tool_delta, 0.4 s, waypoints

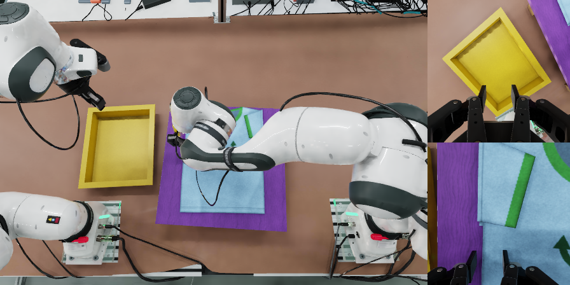R -124 909 296, -12 99 0, 99 12 0, 39. L -386 703 372, 0 100 0, 82 0 -58, 40. Camera 1043, -3 95 32, 100 3 0

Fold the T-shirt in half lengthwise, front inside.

R501495515502500499499 L500500500500500500499
